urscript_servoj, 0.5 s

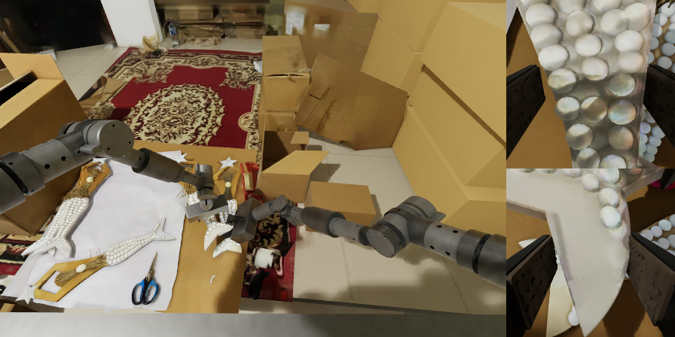R joints 157 -116 -84 9 67 36 -98, 558 95 95, 11 62 -77, 98 -18 -1, 46. L joints -2 106 -131 48 -112 -36 76, 621 182 98, 34 15 -93, 40 -92 0, 65. Torso joints 21. Base. Camera 83 1 955, 69 -1 -73, 0 -100 1
servoj([2.7423, -2.0199, -1.4714, 0.1574, 1.1654, 0.6207, -1.7158]) # right
rq_move(106) # right
servoj([-0.0325, 1.8541, -2.2792, 0.8309, -1.9461, -0.6290, 1.3252]) # left
rq_move(44) # left
set_torso([0.021])
set_base([0.000, 0.000, 0.0000])

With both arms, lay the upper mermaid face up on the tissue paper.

rq_move(255) # right
rq_move(179) # left
set_base([0.007, 0.019, 0.0505])
